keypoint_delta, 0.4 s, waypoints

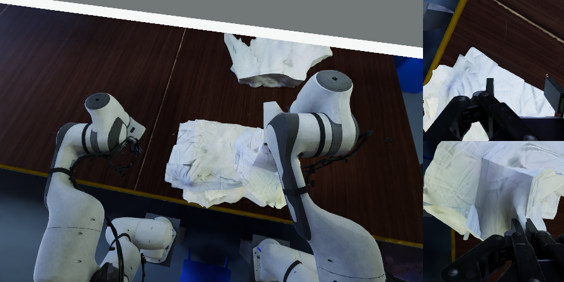R 253 666 270, 1 100 0, 10 0 100, 9. L -327 822 330, 0 100 1, -31 -1 95, 63. Camera 1218, 0 92 39, 100 0 0

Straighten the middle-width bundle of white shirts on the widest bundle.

R674460453499500510496500491 L646517567508500496488499500
